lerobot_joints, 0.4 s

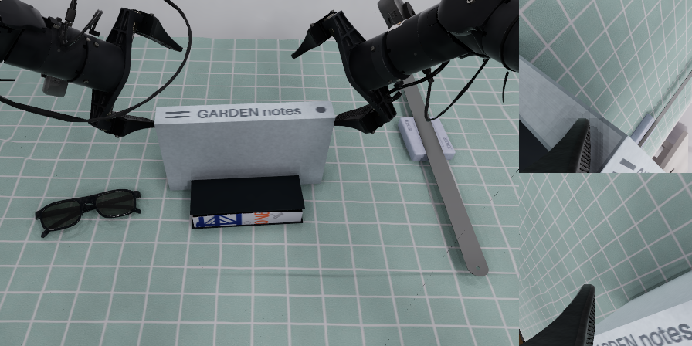R joints 16 111 -95 37 45 36, 472 -59 179, 44 53 -72, -47 -55 -69, 100. L joints -5 105 -85 -49 49 -32, 468 163 177, 47 -57 -67, 64 -31 71, 100. Camera 12 34 552, 63 -2 -78, 0 -100 2
{"right_j1.pos": 16.2, "right_j2.pos": 111.1, "right_j3.pos": -94.8, "right_j4.pos": 37.4, "right_j5.pos": 45.1, "right_j6.pos": 36.1, "right_grip.pos": 100, "left_j1.pos": -4.8, "left_j2.pos": 105.3, "left_j3.pos": -85.0, "left_j4.pos": -49.5, "left_j5.pos": 49.0, "left_j6.pos": -32.2, "left_grip.pos": 100}

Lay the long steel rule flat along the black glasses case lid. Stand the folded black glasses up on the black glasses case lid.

{"right_j1.pos": 9.5, "right_j2.pos": 99.1, "right_j3.pos": -74.8, "right_j4.pos": 23.2, "right_j5.pos": 39.7, "right_j6.pos": 21.1, "right_grip.pos": 88, "left_j1.pos": 0.2, "left_j2.pos": 102.3, "left_j3.pos": -84.3, "left_j4.pos": -40.7, "left_j5.pos": 54.8, "left_j6.pos": -11.3, "left_grip.pos": 100}
